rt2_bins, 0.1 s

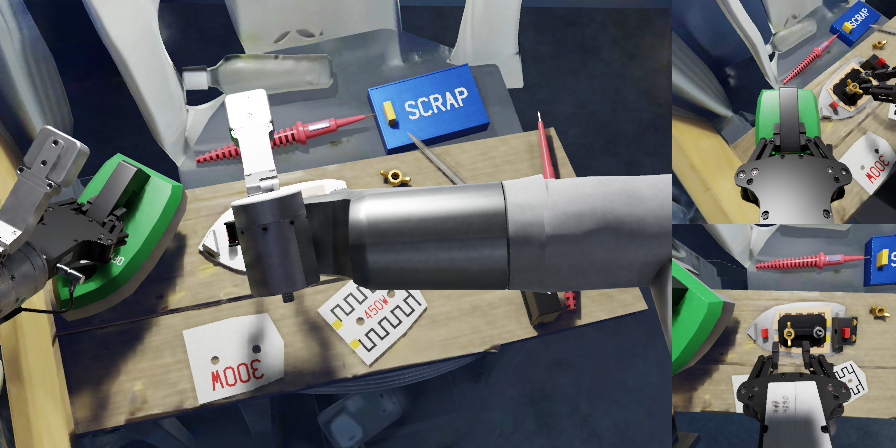R 469 64 157, 42 1 -91, 1 -100 -1, 29. L 502 230 191, 54 -46 -71, -65 -76 0, 22. Camera 124 68 1119, 32 -7 -95, -22 -97 0

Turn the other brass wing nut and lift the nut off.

0 129 128 126 128 128 128 147 128 128 128 128 128 128 255
